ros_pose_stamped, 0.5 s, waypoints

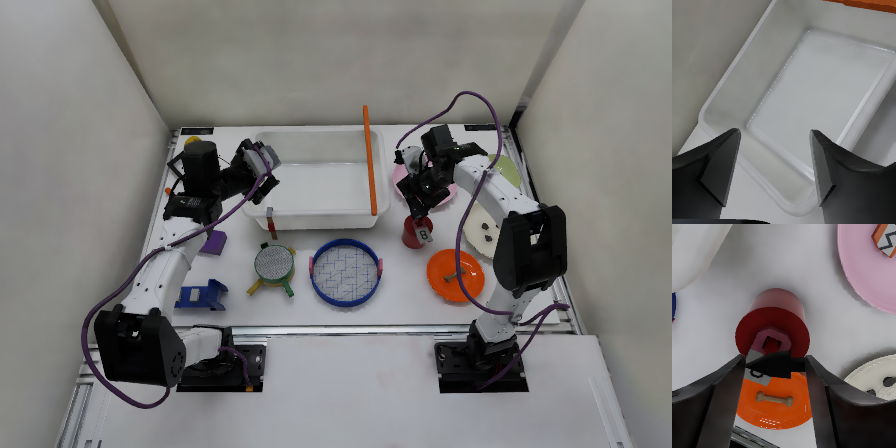R 353 -189 127, 26 25 -93, 65 -76 -3, 49. L 362 183 276, 68 -67 -31, -73 -55 -41, 57. Camera -201 36 959, 52 0 -85, -1 -100 0
right_pose: {position: {x: 0.3530, y: -0.1895, z: 0.1266}, orientation: {x: -0.924, y: -0.336, z: -0.166, w: 0.075}}
right_gripper: {position: 0.0487}
left_pose: {position: {x: 0.3619, y: 0.1833, z: 0.2759}, orientation: {x: 0.663, y: -0.466, z: 0.578, w: 0.096}}
left_gripper: {position: 0.0573}

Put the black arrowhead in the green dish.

right_pose: {position: {x: 0.4141, y: -0.2411, z: 0.1334}, orientation: {x: -0.950, y: -0.233, z: -0.201, w: 0.048}}
right_gripper: {position: 0.0058}
left_pose: {position: {x: 0.3624, y: 0.1837, z: 0.2749}, orientation: {x: 0.662, y: -0.466, z: 0.579, w: 0.098}}
left_gripper: {position: 0.0572}
